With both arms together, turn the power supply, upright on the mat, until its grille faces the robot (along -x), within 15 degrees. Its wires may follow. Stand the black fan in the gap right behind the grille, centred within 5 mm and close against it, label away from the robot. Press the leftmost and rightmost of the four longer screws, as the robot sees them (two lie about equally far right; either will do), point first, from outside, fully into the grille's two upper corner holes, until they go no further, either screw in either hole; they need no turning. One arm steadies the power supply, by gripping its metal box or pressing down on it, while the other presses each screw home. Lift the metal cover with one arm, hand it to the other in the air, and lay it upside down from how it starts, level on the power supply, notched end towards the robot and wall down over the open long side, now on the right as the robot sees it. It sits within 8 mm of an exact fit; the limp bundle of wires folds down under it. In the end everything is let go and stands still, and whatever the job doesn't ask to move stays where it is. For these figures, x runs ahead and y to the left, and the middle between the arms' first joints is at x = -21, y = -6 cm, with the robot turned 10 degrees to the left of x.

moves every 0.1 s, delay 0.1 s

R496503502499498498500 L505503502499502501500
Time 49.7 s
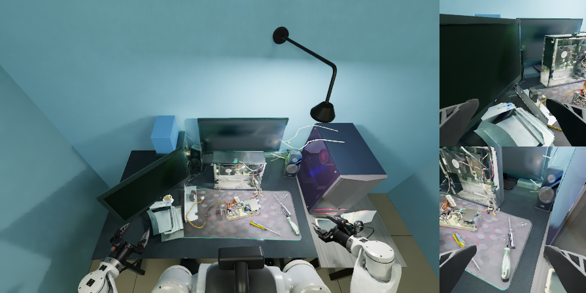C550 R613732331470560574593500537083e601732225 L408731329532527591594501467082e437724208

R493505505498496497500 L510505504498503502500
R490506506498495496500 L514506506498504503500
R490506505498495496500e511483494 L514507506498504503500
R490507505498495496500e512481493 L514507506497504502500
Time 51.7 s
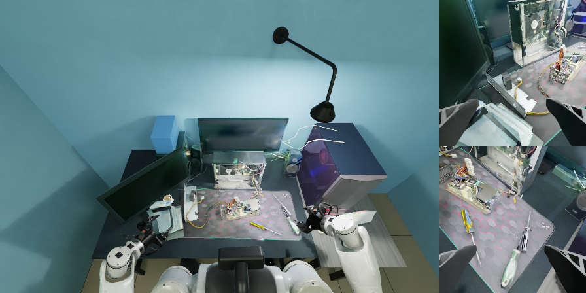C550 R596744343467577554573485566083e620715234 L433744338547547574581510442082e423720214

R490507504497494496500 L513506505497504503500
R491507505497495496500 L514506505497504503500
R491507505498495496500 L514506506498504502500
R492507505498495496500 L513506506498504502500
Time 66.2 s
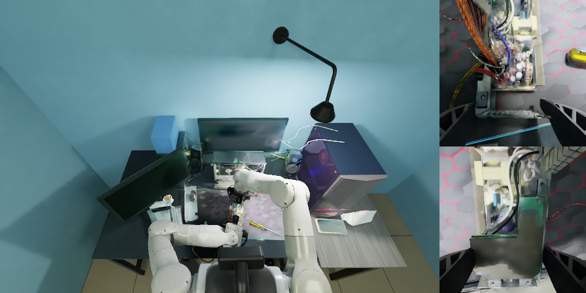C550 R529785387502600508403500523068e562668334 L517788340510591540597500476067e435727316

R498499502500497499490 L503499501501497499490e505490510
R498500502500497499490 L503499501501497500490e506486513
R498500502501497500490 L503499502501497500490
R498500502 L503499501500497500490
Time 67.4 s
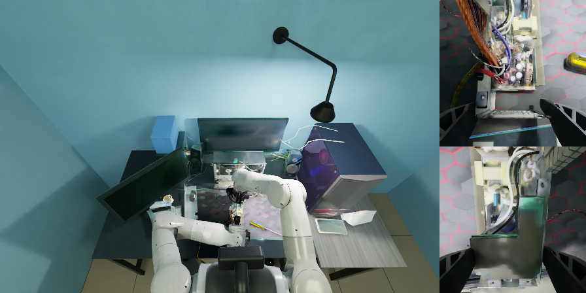C550 R527785387501600508401500516068e559667334 L519788340507591541599500484067e439720322

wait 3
R500500500501500500516 L500500501500500500516
R500500500501500500516 L500500500500500500516
R500500499500499500514 L501500500500501500514
hold
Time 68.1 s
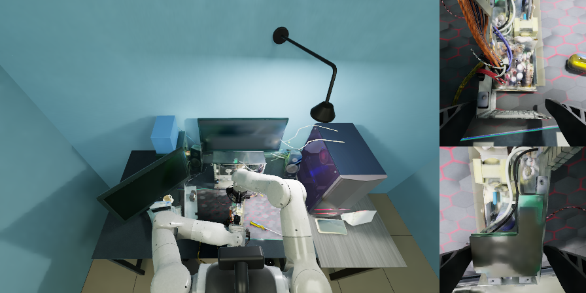C550 R527785388501600509401500517082e559667334 L519788340506591541599500484082e439720322

hold
hold
hold
R502480500500502500500 L499487494
R503461499500503500500 L498473488
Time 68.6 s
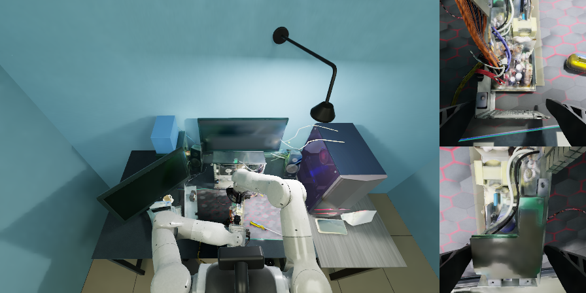C550 R528783387502600508401500517083e560665333 L519787339506591541599501483082e439718323

R504464500500507501500 L497470490500501499500
R506479497499511502500 L494476494500503500500
R509491496499513501500 L490484497499504501500e490472506
R508493496500513501500 L490488501499506501500e488471505
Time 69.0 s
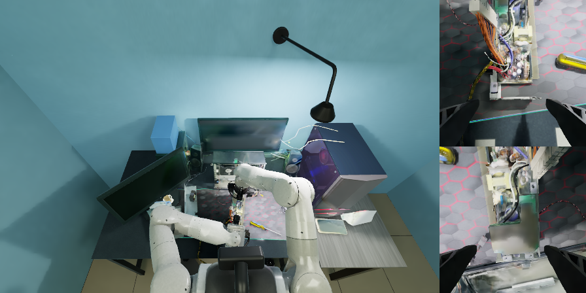C550 R531773386501600507405499531083e563658331 L517777336508592539598500480082e436710326

R506496496500509501500e511498499 L491492503500504500500
R506497497500508501500e512499500 L490494504500505500500
R505498496499510501500 L489496504498506501500e487475499
R506499495499510501500 L487495506498506501500e487470500
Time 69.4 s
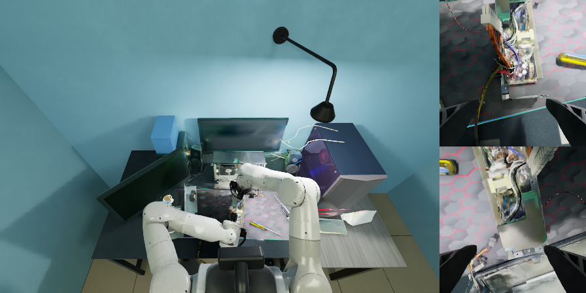C550 R533772385501600507410498544083e567657330 L513775337511592537596500472082e431702326

R505498497500508501500 L489494507500506501500
R506499497499509501500 L489496505499505501500
R507499497499510501500 L489497505498506501500
R507498497500510501500 L487496506498506501500e486481493
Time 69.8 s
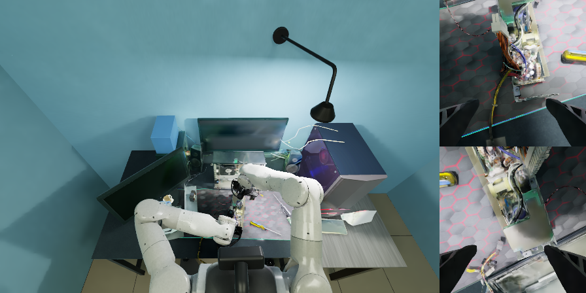C550 R536771384500600506417497556083e569656329 L508773340513593535593501464082e426694324

R507498496500509501500 L487496506499506501500e488481493
R507499496499509501500 L487496507499506501500
R508499497499510501500 L487497506498507501500
R508498497499510501500 L487496507498507501500
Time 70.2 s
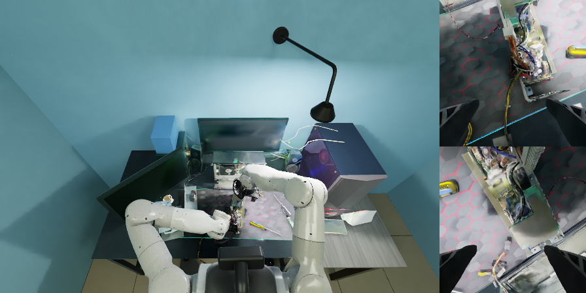C550 R538771382500600505425496566083e572655329 L504771342515594531589501455082e421689321

R508498497499509501500 L487497508499506501500
R507499497500509501500 L488497509499505501500
R507499496500510500500 L487497508499506501500
R507499496499510501500 L487497509499506501500
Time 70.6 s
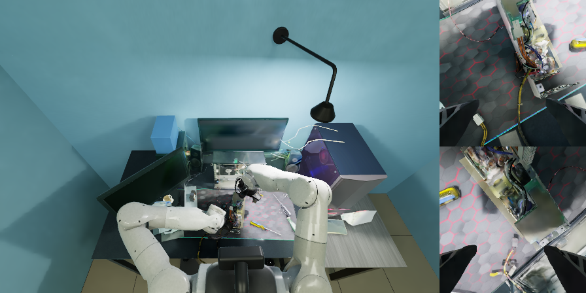C550 R541770381499600505435496576083e575655328 L499770346516595527584501446082e416687317

R507498497499509501500e513502499 L487498508498506501500
R508498497499510501500e513502498 L487498509499506501500
R505499495499510501500 L487498510499506502500
R506499495499510501500 L487499509499506502500
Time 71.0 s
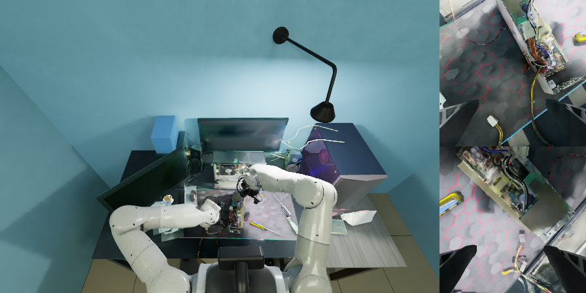C550 R544769379499600504447496585083e579655327 L494769349517596523579501438082e412685314

R506499497500509501500 L488498509499506501500
R507499497500510501500 L488499509499506501500
R508499496499511501500 L488498511499506501500
R508498496499511501500 L488498511499506502500
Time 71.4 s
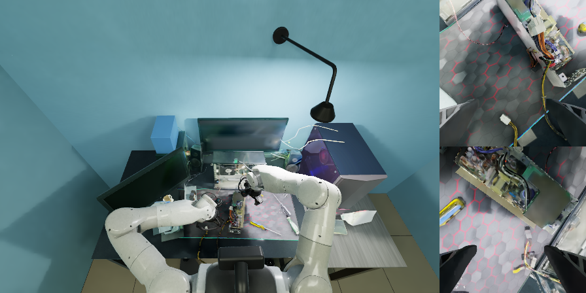C550 R547769378498600504460496591083e582654326 L490769352517596520572501430082e410684312

R506498497500508501500 L490499510499505501500e500489499
R506498497500509501500 L491499510499505501500e501486500
R508499497499511501500 L488500511499506502500
R509499496499511501500 L487500511499507502500
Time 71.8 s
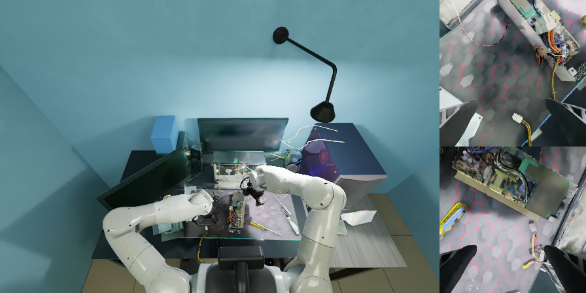C550 R549768376497600503473496596083e585654324 L486768356517597517565502424082e410681311

R506499497500508501500 L490500508500505501500
R506499497500509501500e512503497 L492500508500505501500e503486502
R507498496499511501500e514504496 L491501509499506502500e506481504
R507498495499512502500 L487500513499506503500
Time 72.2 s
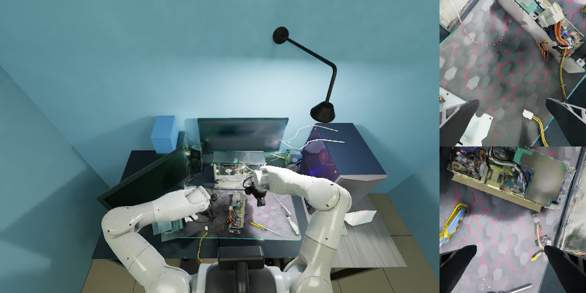C550 R553768375496600503487496599083e589654323 L483768359517598514558502418082e410679311

R504499497499508501500 L491501508499504501500
R505499497499507501500 L491502508499505501500
R506498497500510501500 L490502510499507502500e509481505
R508498497500512501500 L489502512500506502500e512475506
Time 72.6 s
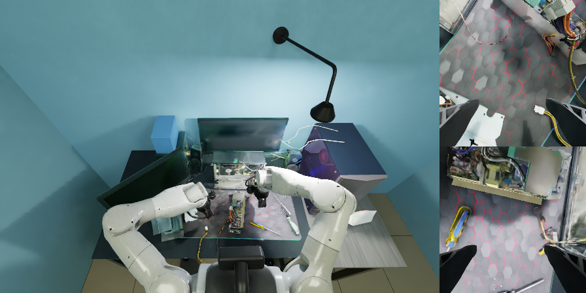C550 R555767374495600503501497600083e593655321 L480769362516598510550501413082e412675312

R505499497499508501500 L490500510501504502500
R505499497500508501500 L490502509500505502500
R506498497500510501500 L491502511499507502500
R507498497499511502500 L489502512499507502500e515482507
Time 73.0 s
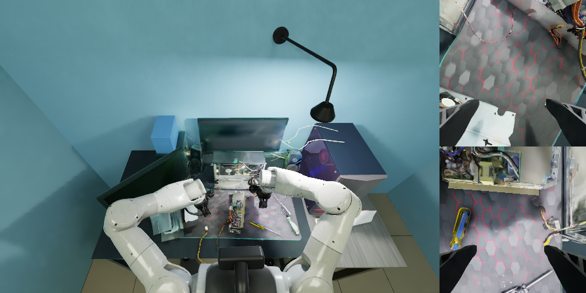C550 R558767372494600503514497599083e597655320 L476770366514599509542502409082e416669314

R505498498500508501500 L492501510500505502500e514482506
R505499498500508501500 L490501511500505502500
R505499498500510502500 L491503511500506502500
R507499499500511502500 L488503512500507502500
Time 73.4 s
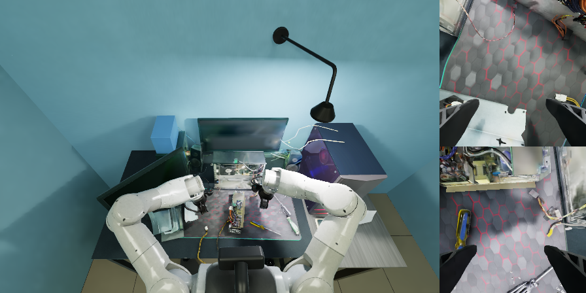C550 R560767372493600504528498596083e600656318 L473771370512599507534503406082e421664316

R505499498500508501500 L492502509500506502500
R504499499500508501500 L491502510500505502500e510494505
R505499499500510502500 L492502511499506502500e511495506
R507500500500511502500 L488502513500507502500
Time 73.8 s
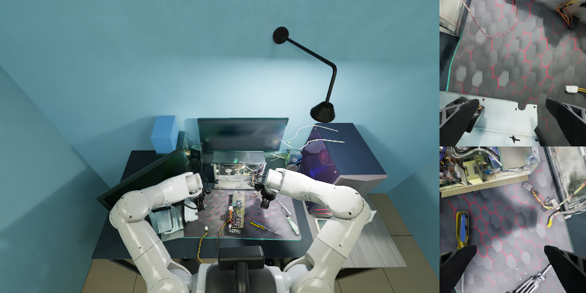C550 R563766371492599506540498592083e604657316 L470772374510599505524502403082e424663318

R505500500500508501500 L492502510500505501500
R504500500501508501500 L491504508499505502500
R505501500501510502500 L491504510499507502500
R506501500500512502500e504499496 L489504511500507502500
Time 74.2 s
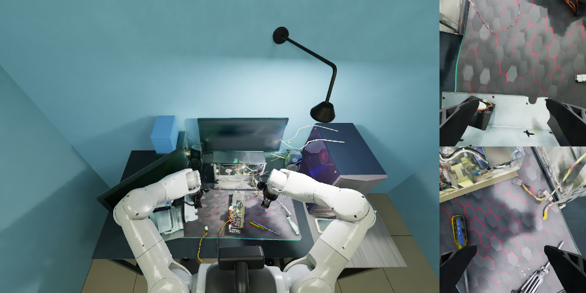C550 R565766371491599508552498585083e607658314 L467772378509600504515502401082e427663320

R504501500500509502500e499495498 L491503509500505502500
R506501502501508501500 L492503509499505502500
R506501502501509501500 L491503510499507502500
R506502501501509502500 L490503510500507502500
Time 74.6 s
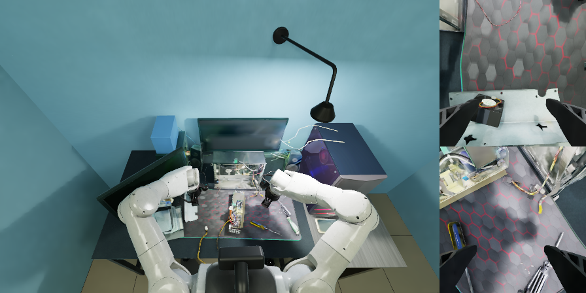C550 R568767372490599511565498576083e608658312 L463774382506600502504502400082e430664322

R504502501501508502500 L491503509500505502500
R504502501501508501500e498495499 L493503508499505501500
R503501501501507501500e496493499 L493502507499505501500
R505501502501506501500 L492502507500504502500
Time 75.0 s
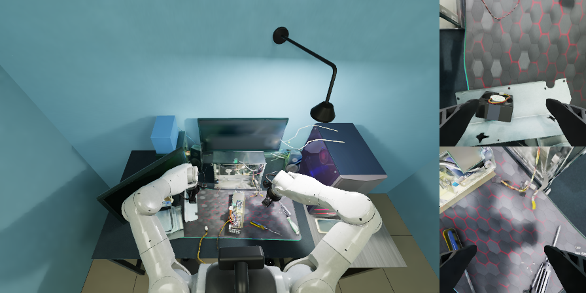C550 R569767373489598514572498569083e610658311 L461774385505600501497501400082e432665324

R504501501501506501500 L494502506500504501500
R504501501501506501500 L495503505500504501500
R502501501500505501500 L494503505500503501500
R502501501500503501500e496495501 L496502503
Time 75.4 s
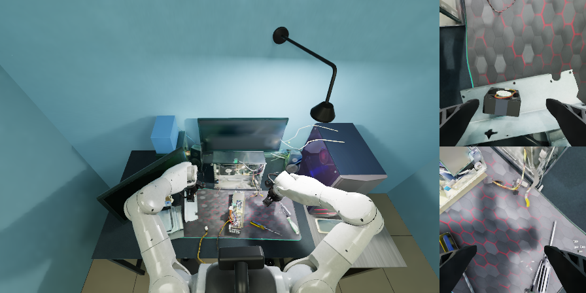C550 R571768373489598516578499563083e610658310 L459775387503600501492501400082e434666325

R502501501501503501500e495494501 L496501503499502501500
R503500502501504500500 L496501503499503501500
R502500501500503500500 L496502504
R501500501500502501500 L496502503500502501500
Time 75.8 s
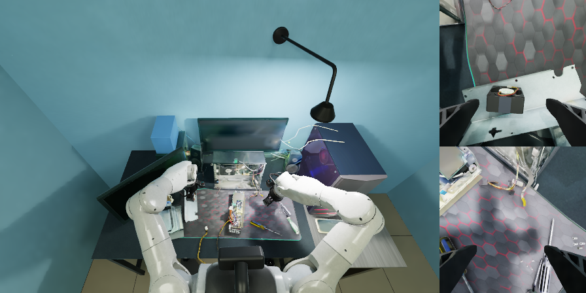C550 R571768374489598517580499560083e609657310 L458775389502600500489501401082e435667326

R502500501500503501500 L497502502
R503501501501503500500 L497501502500502501500
R502500502501503500500 L497502502
R500500500 L498502502500502500500
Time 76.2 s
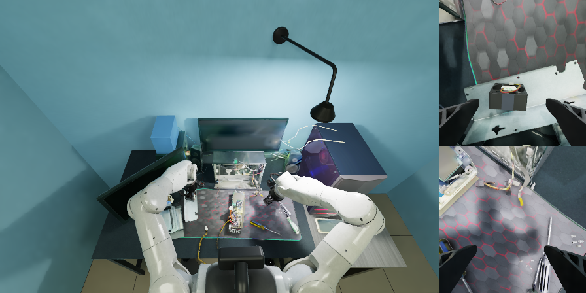C550 R572768374489598518582499557083e610657310 L457775390501600501487501401082e435667326

R501500501500502501500 L497502502
L497501502
R501500501500502501500e497497501 L497501502499501501500
R502501501501503500500e497497501 L498501501
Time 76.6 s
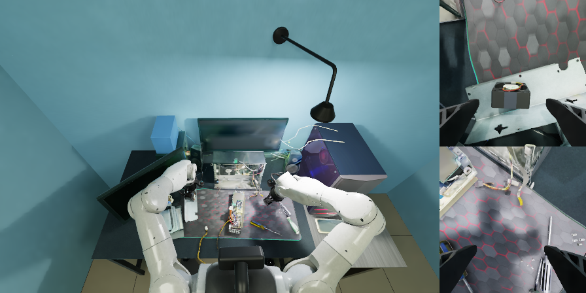C550 R572768374488598518584500555083e610657310 L456776391501600500485500401082e436668326

R502500502 L498501502500502501500
R500500500500502501500 L497502502
R500500500 L497502501e497505500
R501501501500503501500 L497501501500502500500
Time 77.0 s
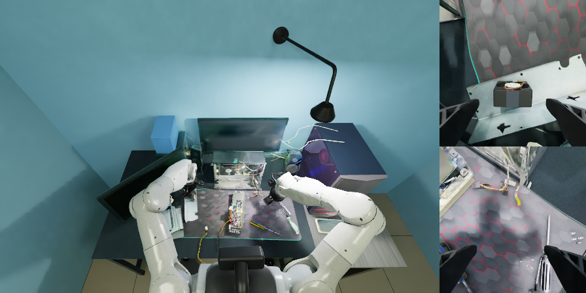C550 R573768374489598519585499553083e610656310 L455776391500600500483500401082e436668327

L499500502
hold
hold
hold
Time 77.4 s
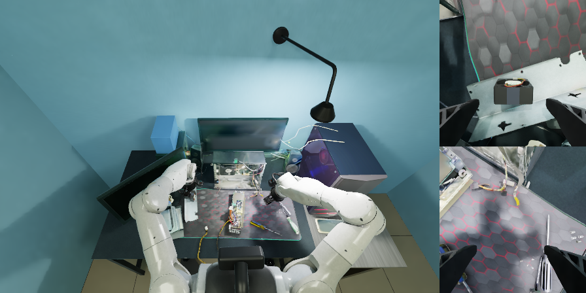C550 R573769374489597519586500551083e610656310 L455776392500600500482500402082e435669327

hold
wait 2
L500504500
L500508499
L501509500
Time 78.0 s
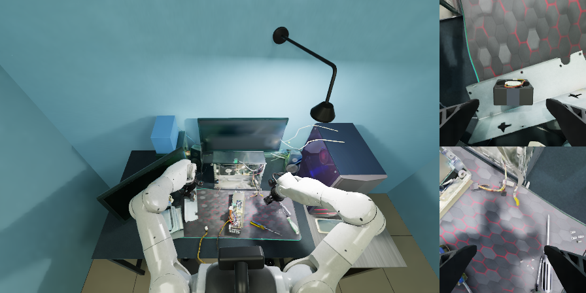C550 R573769374489597519586500551083e610656310 L455778392500600500482500402082e436670327

L501507500
L501506501
L500506501
L500506501
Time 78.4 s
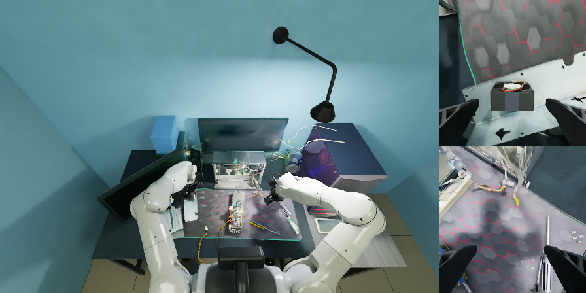C550 R573769374489597519586500551083e610656310 L455780391500600500482500402082e436672328

L501505500
L501505500
L501505500
L500505500
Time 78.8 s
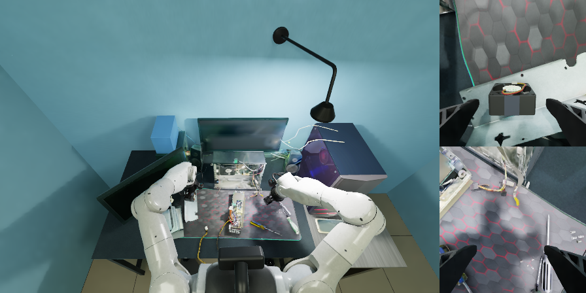C550 R573769374489597519586500551083e610656310 L455782391501600500482500402082e436673328

L500504501
L500504501
L501505501
L501505501
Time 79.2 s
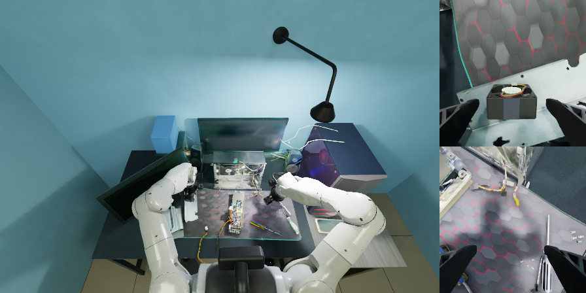C550 R573769374489597519586500551083e610656310 L455784391500600500482500402082e436674328

L501505500
L500504501
L500502501
hold
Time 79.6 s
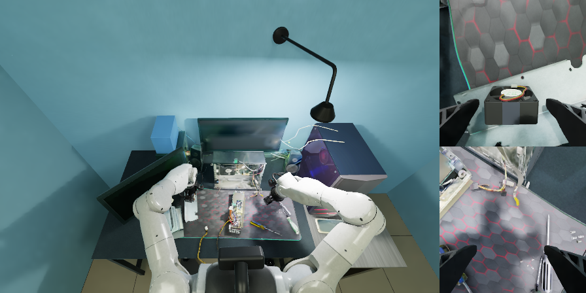C550 R573769374489597519586500551083e610656310 L455786391500600500482500402082e437675329

hold
hold
L501500500500501500460
L500500500500501500460
L500500500500500500460
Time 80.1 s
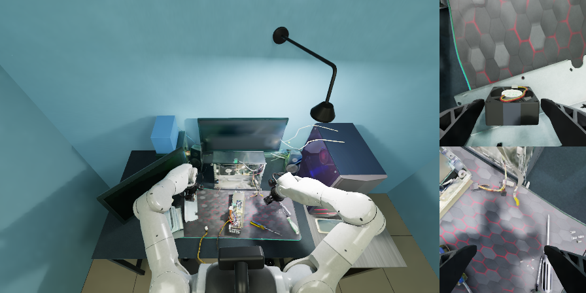C550 R573769374489597519586500551083e610656310 L456786391501600500481500402054e437675329

L500500500500500500460
L500500500500500500460
L500500500500500500460
R502500501501502500500 L500494500
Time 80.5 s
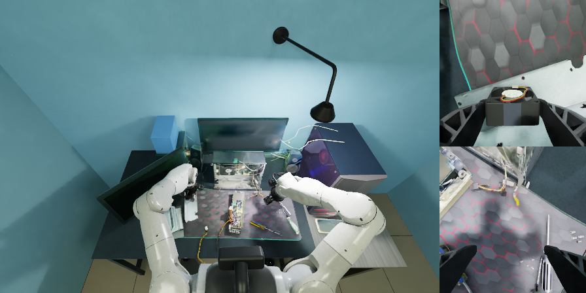C550 R573769374489597519586500551083e610657310 L456786391501600500481500402054e437675329

R503500501501503500500 L500488500
R502501500501504500500 L500485499
R501500501501504500500 L500486498
R501500500501504500500 L501486498
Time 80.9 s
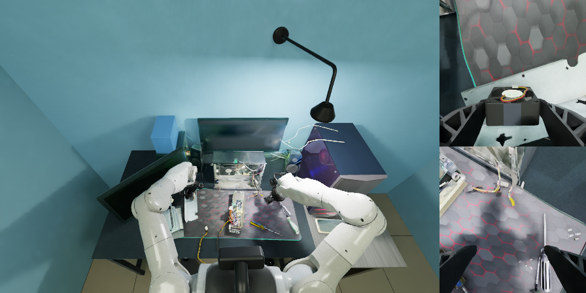C550 R574769375490597522589499546083e611657309 L456780392501600500481500402054e436672328

R501500500501504500500 L501485498
R501500500501504501500 L501485498499499500490
R501500500 L500490499
R502501501501504500500 L503492496500498500490
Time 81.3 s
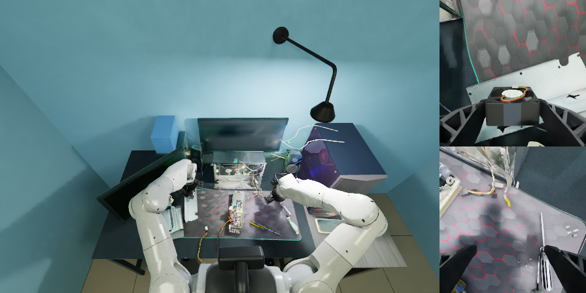C550 R575769375491597524591499541083e611657309 L456775391500600500482500402054e435668326

R503501502502506500500 L506490493500496500490
R503501501502507500500 L509488492500496500490
R503502500501507500500 L508490493500496500490
R503501501501506501500 L509494492500495500490e493498496
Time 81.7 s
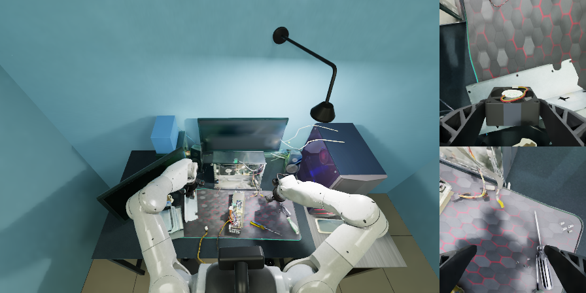C550 R577770376494596527595498531083e612658308 L458771389500600500488500401054e434665325

R503501501501505501500 L511497490500494500490e492499496
R503501500501506500500 L513498488499494499490
R502501501501506500500 L512498488500493499490
R502502501501505500500 L511497489500493500490
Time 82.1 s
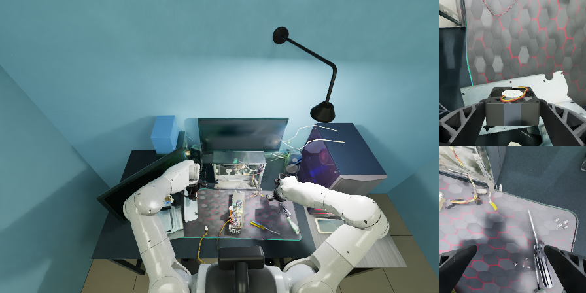C550 R579770377496596529597498522083e612658308 L461770385500600500498500400054e432664324

R501501500501503500500 L509498491499496500490
R501501500501503500500 L509498493500496499490
R501501500501505501500 L510498491501494500490
R502501501501505501500 L511498489500494500490
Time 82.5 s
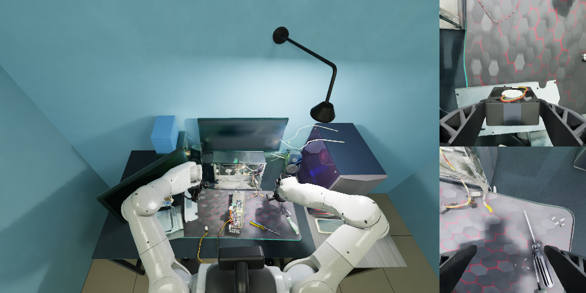C550 R580770378497595531599497516083e613658308 L465769381500600500507500400054e431663323

R502501500501505500500 L512498488500494499490
R502501501502505500500 L511498489500493499490
R500501500501504500500 L510499491499496500490
R501501500501504500500 L510499491500496500490
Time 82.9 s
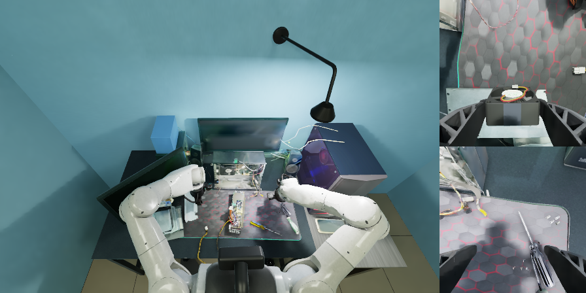C550 R582771378500594533600497507083e614659307 L469769377500600500516500401054e430663322

R501501501501504500500e504505499 L510499490500494500490
R501501500501505501500 L511498488500493500490
R501502501501505501500 L512498489500493500490
R501501501501505500500 L512499487499494499490
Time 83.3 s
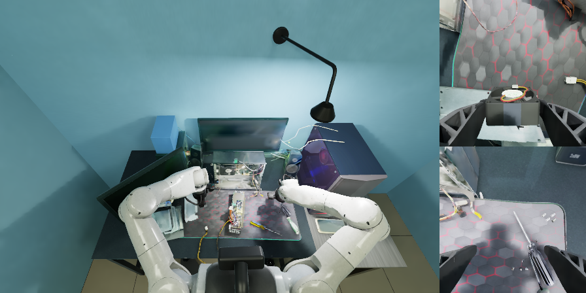C550 R583771379503594535600497500083e614661307 L473768373500600500527500404054e430662321

R500501501501503500500 L509500490499496499490e504493500
R500501502501503500500 L509500491500495500490e507490500
R500501501501504500500 L509498491501494501490
R501501502502505500500 L510499488500494500490
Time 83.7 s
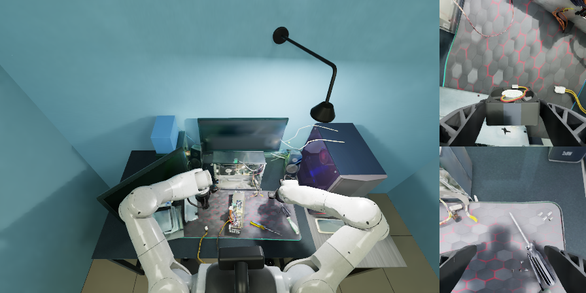C550 R584772379505593536600497494083e615661307 L476768369500600500534500406054e430661321

R501501502502505500500 L511499488499494499490
R501502500501504501500 L511499487499494500490e508490500
R500501500501503501500 L509499491500495500490e513484500
R500501501501503500500 L507498492501496501490
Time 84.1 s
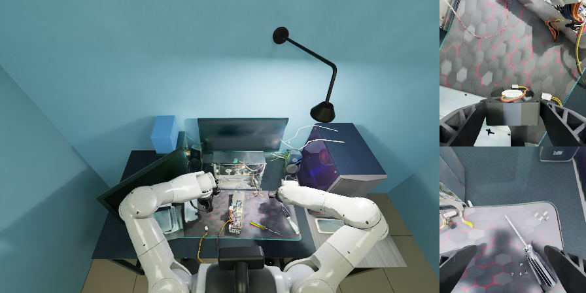C550 R585772380507592538599498487083e615662308 L480767365500600500542499409054e431660321

R500502501501504500500 L507499490500494500490
R500502502501504500500 L511499488499494500490
R501502502501504500500 L511499488500493500490e515485500
R501501503501505500500 L512499488500494500490e521479499
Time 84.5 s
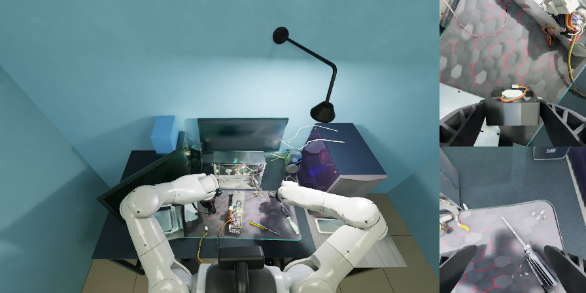C550 R586773381510592538598498481083e615663308 L484767361501600499552499414054e433657321

R501501502501504500500 L505498492500496501490
R501501502502503500460 L506499492500495500490
R501502502502504500460 L509499490500494500490e518484498
R501503502501505500460 L511499489500494500490e524481498
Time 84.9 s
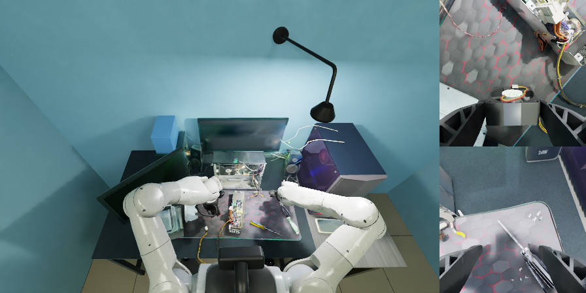C550 R587774381512591540597498474049e614663309 L487766357501600499559499419054e440652320

R501503502501505499462 L508499490501493501490
R502502503502505499474 L508499490500493501490
R500502502501503500489 L506499492500496500490
R500503503501504500500 L507499493500495500490e515490497
